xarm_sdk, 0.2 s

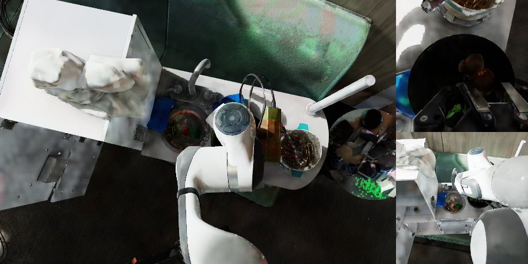R 467 -362 110, -12 -16 -98, -92 40 4, 43. Camera 406 -201 1051, 16 -6 -99, -33 -95 0
arm.set_servo_cartesian([466.7, -362.3, 109.7, 177.4, -11.0, -113.1])
arm.set_gripper_position(415)

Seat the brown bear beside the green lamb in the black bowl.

arm.set_servo_cartesian([472.5, -371.4, 96.5, 177.0, -12.3, -111.2])
arm.set_gripper_position(29)
